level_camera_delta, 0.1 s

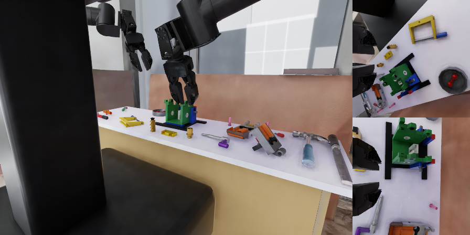R 36 107 660, 21 90 37, 85 2 -53, 24. L -144 -14 834, 35 86 -38, 89 -17 42, 20. Camera 231, 0 25 97, 100 0 0

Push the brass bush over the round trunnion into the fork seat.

R493518460511500492501 L500500500500500500501
